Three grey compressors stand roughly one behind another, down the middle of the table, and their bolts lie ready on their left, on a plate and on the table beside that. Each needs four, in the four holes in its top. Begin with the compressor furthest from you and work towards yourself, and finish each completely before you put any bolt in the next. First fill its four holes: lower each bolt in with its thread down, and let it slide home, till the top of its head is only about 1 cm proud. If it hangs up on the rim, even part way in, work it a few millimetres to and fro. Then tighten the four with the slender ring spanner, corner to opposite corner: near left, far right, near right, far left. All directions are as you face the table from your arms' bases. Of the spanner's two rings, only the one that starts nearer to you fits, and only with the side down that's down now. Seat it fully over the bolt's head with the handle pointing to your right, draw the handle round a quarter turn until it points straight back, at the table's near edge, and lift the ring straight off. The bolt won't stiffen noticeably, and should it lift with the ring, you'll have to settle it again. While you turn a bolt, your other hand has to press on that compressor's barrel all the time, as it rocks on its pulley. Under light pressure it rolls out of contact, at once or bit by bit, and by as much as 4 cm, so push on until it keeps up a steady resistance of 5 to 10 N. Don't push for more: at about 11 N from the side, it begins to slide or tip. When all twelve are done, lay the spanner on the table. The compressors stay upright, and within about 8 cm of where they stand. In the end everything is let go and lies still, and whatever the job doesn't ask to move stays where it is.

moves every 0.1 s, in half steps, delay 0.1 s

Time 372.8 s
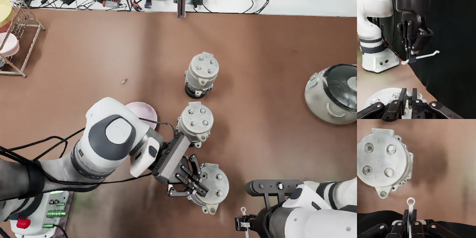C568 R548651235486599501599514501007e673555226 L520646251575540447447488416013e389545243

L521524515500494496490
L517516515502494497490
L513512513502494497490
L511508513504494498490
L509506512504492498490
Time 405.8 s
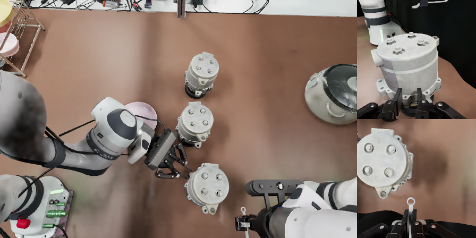C568 R548651235486599501599514501007e673555226 L510675267572550452445499416027e397549269

L507500500
L511500497
L513500494
L513500494
L513500494
L518500492
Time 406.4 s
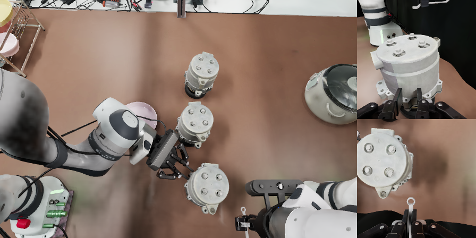C568 R548651235486599501599514501007e673555226 L512674266572550452445499416027e398549269

L522500490
L519500491
L517498491
L515496490
L516494489
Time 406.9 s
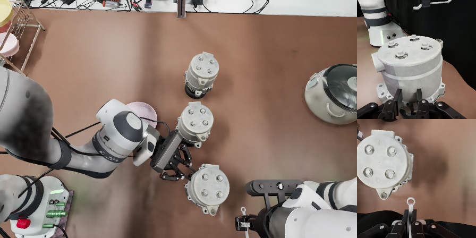C568 R548651235486599501599514501007e673555226 L514675265572551453446500416027e399550271

L515492490
L514490488
L516488489
L516488489
L514488488
L514486488
L514486488
L514486488
L514486488
L514486488
L514486488
L514486488
L514486488
L514486488
L514486488
L514486488
L514486488
L513486489
L513486489
L513486489
R495500504500492500493 L513486489
R489500510502484501493 L513486489
R479502520504462500493 L513486489
R468502530507442500493 L513486489
